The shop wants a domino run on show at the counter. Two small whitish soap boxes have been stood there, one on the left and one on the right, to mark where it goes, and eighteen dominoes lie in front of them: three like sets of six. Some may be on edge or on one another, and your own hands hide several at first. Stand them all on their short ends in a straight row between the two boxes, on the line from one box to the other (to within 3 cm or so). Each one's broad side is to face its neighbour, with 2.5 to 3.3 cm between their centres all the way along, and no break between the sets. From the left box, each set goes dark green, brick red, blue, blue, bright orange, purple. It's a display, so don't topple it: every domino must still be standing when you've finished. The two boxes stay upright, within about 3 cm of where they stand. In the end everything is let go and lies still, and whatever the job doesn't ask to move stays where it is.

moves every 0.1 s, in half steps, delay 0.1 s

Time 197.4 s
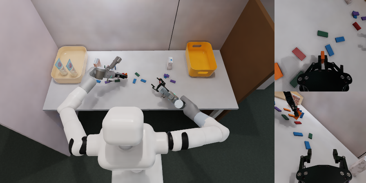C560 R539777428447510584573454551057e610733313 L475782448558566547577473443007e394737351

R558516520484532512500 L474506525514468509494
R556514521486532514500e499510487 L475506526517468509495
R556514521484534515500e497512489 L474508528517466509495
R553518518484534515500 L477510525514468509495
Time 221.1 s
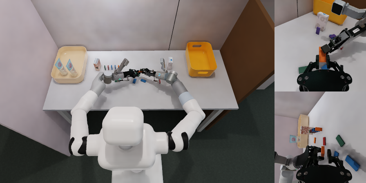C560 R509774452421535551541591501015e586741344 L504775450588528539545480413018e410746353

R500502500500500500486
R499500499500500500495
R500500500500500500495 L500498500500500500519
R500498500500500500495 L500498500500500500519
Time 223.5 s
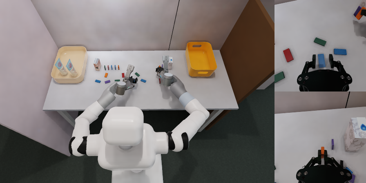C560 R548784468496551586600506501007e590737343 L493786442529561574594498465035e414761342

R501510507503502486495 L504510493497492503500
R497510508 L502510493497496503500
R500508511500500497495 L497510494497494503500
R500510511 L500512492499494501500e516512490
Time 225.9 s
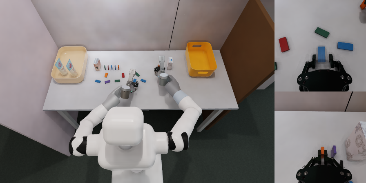C560 R547791476499550587600501500008e582739349 L493796440523563574596499471029e419765340

R500506500499500499513 L496506501500500500466
R501504499499500499510 L496506501500500503479
L496506501500500503482
R503494489 L496492501499500501482
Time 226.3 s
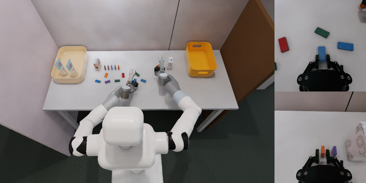C560 R547791475499550587600500500018e582739348 L493796440523563574596500471019e419765340

R503488477 L496480501499500501482
R502480465499500501500 L504462504503502497490
R501470460498500504500 L515452507504506496490
R495464463494496514508 L524456513506512492490
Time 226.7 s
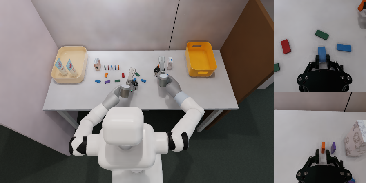C560 R546787469499550586600501501018e587738345 L494790441525562574595499469019e418764341

R491464467491494522508 L531460518509516489490
R492460472489492529505 L526466519510520488490
R487462471488490534500 L526472519510524485490
R489460474488490534500 L524476522513524485490
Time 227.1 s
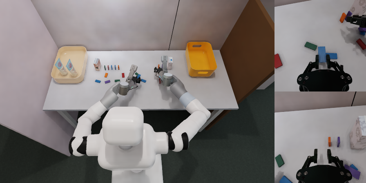C560 R542780462482556581597522507026e593735341 L503782443544553573588490454019e415760344

R486460474487488532500 L526478522515526483490
R486460474485490534500 L526482519513530482490
R484458477486490535500e513500485 L522484520512528483490
R482462478488490534500e507504487 L512488519513526485490
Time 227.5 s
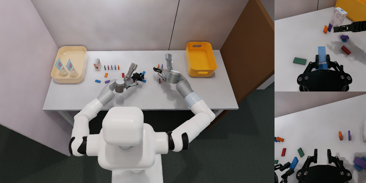C560 R536772456460556572587547512026e597733338 L511776446566537565573484434019e411756346

R482472478486490535500 L511492514513528482490
R486480483486490535500 L505498514512526483490
R490484490485490534500 L507498516512524486490
R490490493485490534500 L514492512510520488490
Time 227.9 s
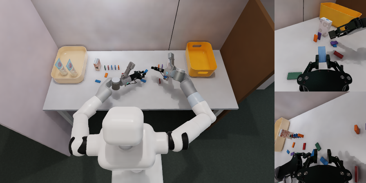C560 R532768452440551562571569513026e597734337 L515773448583521551555482418019e412753349

R485488495486490535500 L514492512507516490490
R484496498489492527500 L515494510504512493490
R487500501494496517500 L512494510503506497490
R486500500495498513500 L511494506503504497490
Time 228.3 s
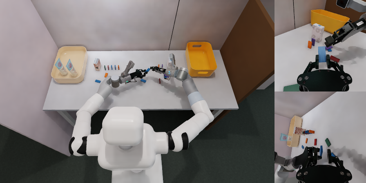C560 R528767451427542554556582511026e595735339 L518771449589514544546482413019e417751352

R489502500497498506500 L510492504
R492504500 L510496504
R493504501 L510492504
R493504501 L506496503
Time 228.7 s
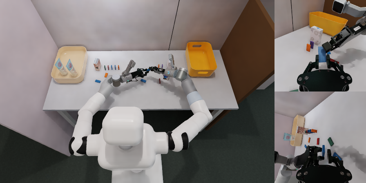C560 R526767451426541553554584511026e594736340 L521769449589512543545482412019e420750353

R497502500
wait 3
R501504501
R501504501
R500506500499500501475
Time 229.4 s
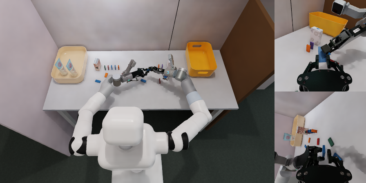C560 R526768451426541553554584510026e594736340 L521769450589513543545482412019e420750353

R500506500499498501475
R500506500500498500486
R497502500500500500495
R497502500500500500495 L500500500500500500517
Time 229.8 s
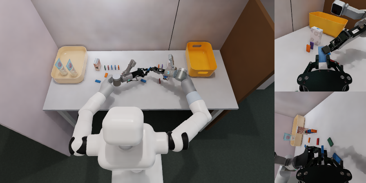C560 R526768451425541553554584510006e593736340 L521769450589513543545482412019e420750353

R499500499500500500495 L500500500500500500517
R510500504 L492500494500500500514
R521500510 L482500490
R531502518503504492495 L475502488499498501500
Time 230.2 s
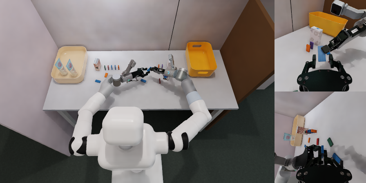C560 R528769452425541553553584510006e594736340 L520769449589513543545483412035e418751353

R533502521506506483495 L473502489497496503500
R533506521512508475495 L476502487497494506500
R532510522515512469495 L476504487498490507500
R524520519514512465495 L481508485497488508500
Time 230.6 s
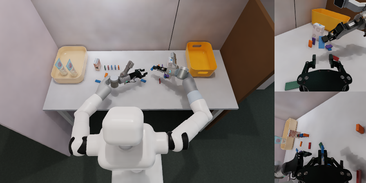C560 R536771458440550562571570512006e594735340 L514771447585519549552483416035e411753350

R518526516514510465495 L483514485494486511500
R511530514513510468495 L492518488493482513525
R510534516513512468495 L500520492494480514525
R501534516512510466495 L507520490493478518516
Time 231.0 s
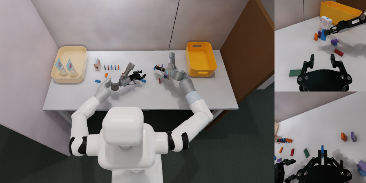C560 R540776461458556572586550511006e594735340 L512775446576529559564486425057e409755347

R494530514512510466495 L510520490491474520500
R493524513515510466495 L514514489491476517500
R493522510513510468495 L514518489491478517500
R493522510512510466495 L512516492493478515500
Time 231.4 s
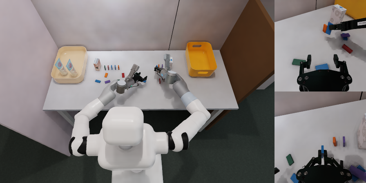C560 R541782465480556580596526507006e591738342 L511781445557544570580493440060e414757346

R490518512512510466495 L513518490493480513500
R488516514512508472495e463522516 L509520492493484510500
R491514517509508478495e464520515 L506520492494488508500
R496514510503506489495 L502514496497492506500
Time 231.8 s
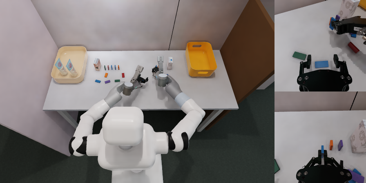C560 R541785468498551586600503500006e585740345 L512785444543552574587498451060e421759346

R496508510 L504512496497496503500
R501506513503500497495 L499514496497496503500
R500506514 L499516496497494503500
R497506508 L500510497
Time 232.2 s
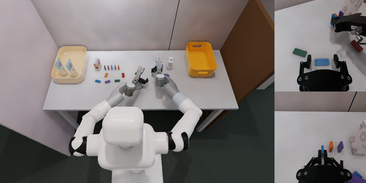C560 R540787470499550586600501500006e582741347 L512787444538554575589500455060e424760346

R500504508 L502510496
R500504511 L497512497499498501500
R500506511 L496514496
R500502508 L499508496
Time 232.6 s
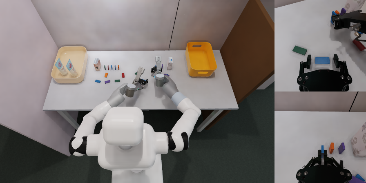C560 R540788472499550586600501500006e581742347 L512789443537555575590500456060e424761345

L500504497e496494504
Le494494506
hold
hold
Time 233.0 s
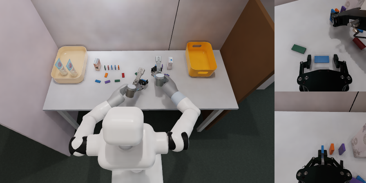C560 R540788472499550586600501500006e580741348 L512790443537555575590500455060e424760345

hold
hold
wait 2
R500508506 L501510501
R501514510 L503522506
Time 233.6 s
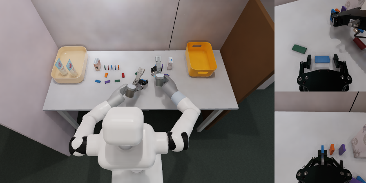C560 R540788473499550587600501500006e580742348 L512790443537554575590500456060e424760346

R501516510 L503530506
R500514511 L506530503
R500512508 L506522500
R500508506 L503516500
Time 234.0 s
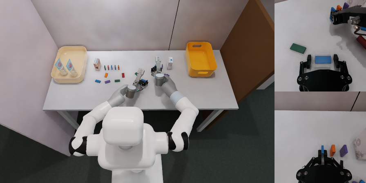C560 R540791475499550587600501500006e578742349 L512795444537555575590500456060e424761345

R501506501499502499514 L503508500500500500460
R500506500499500499514 L503504497500500500460
R499506499499500499511 L503502497500502500460
L503502497499502501460e497494506
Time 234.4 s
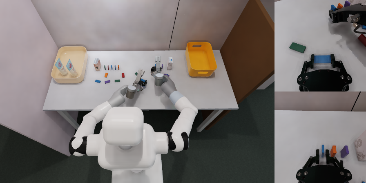C560 R540792475500550587600500500018e577742349 L512796444537554575590500456043e424760346

R500494489 L501492499499500501460
R501486477 L501482499500500500460
R498478460 L501474499506506500490
R497470450500498503500 L497474500510512502490
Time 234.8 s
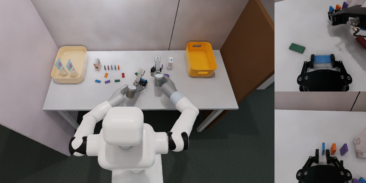C560 R539789471501550587600499500019e580742347 L513793444539554575589501454043e422759346

R483468447497492506508 L492476500517522503490
R476472446494490506508 L492476497522528506490
R470470448493484507505 L482480495524528508490
R467474448490480510500 L485480493524530505490
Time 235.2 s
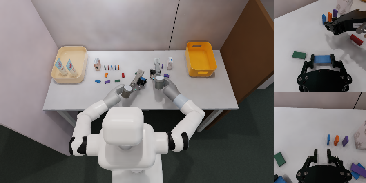C560 R532783458489554583599505510026e589740342 L511787443553542573576513437043e412756347

R470472451488476511500 L482484493525530506490
R467472451486470511500 L480486491524530508490
R471468453484468512500 L480486491522530506490
R471464455486468514500e524482485 L479484492525530506490
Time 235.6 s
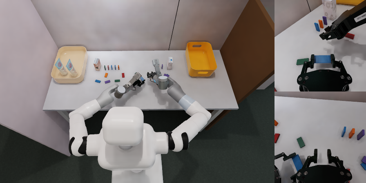C560 R523778447465561571593517532026e595736339 L509783440569531565559528424043e402751347

R470466457486470514500e517486489 L478488494525528506490
R466472455486470514500 L475492494522528506490
R466474458486468514500 L478490494522530506490
R468474464486470514500 L476490495524528508490
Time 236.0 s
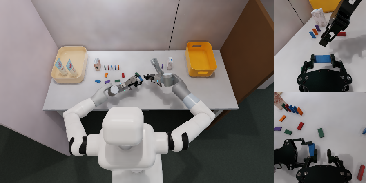C560 R515774438445563554582530549026e597733338 L506780438580524554542542420043e397747347

R478484474486470511500 L476490495524528508490
R485488481486468511500 L479490492524528508490
R489490488486470514500 L479488495525528506490
R486490491486470514500 L480488494524528505490
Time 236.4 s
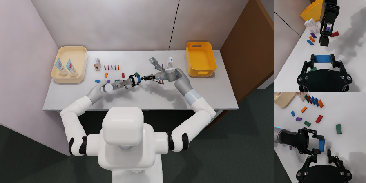C560 R510771432426561528562545564026e595728343 L502777434591518537520560423043e396743349

R486494491486470511500 L482488495522528506490
R483490491486472511500 L488486490522530506490
R480492494488476508500 L490484493524528505490
R480494497493482507500 L493484493524526505490
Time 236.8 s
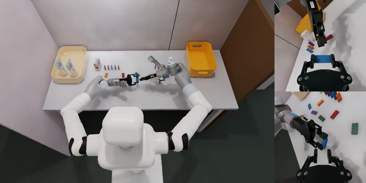C560 R507770429418557508546555570026e590725349 L499774432596516521503572431043e398741351

R489496500496490504500 L497490497513516505490
R490500501497494503500 L501490499507508504490
R487500501 L504490493508510503490
R484502501499496501500 L506488492508510500490
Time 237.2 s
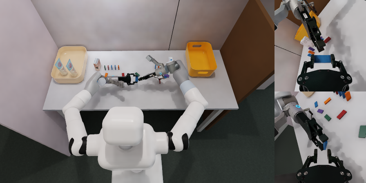C560 R504770428417555502540558571026e585723353 L499771430598517512494578437043e400739354

R492500500 L504494499504506502490
R490502501 L506494497
R489502503 L507490496
R486504502 L507488493
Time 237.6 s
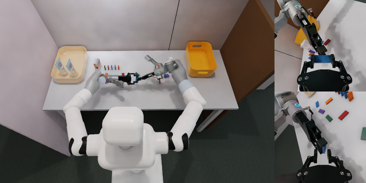C560 R502770429416555501539558571026e584723355 L500769429598517510492579439043e401738354

R493502501 L502494496
Le499508496
hold
hold
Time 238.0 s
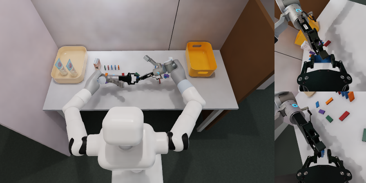C560 R501770429416555500539558571026e583723355 L500768429598517510492579439043e400738354

hold
hold
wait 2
R501500501499498501474
R501500501499498501474
